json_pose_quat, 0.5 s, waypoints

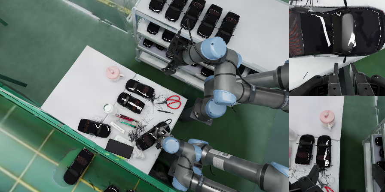R 379 -272 417, 48 0 -88, -2 -100 0, 88. L 199 95 73, 0 -1 -100, -53 -85 0, 21. Camera 352 75 1212, 7 -18 -98, -92 -40 0
{"right": {"position": [0.379, -0.272, 0.417], "rotation": [0.000, -0.969, 0.009, -0.246], "gripper": 0.088}, "left": {"position": [0.199, 0.095, 0.073], "rotation": [0.002, 0.961, -0.276, 0.003], "gripper": 0.021}}

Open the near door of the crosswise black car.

{"left": {"position": [0.198, 0.095, 0.052], "gripper": 0.022}}
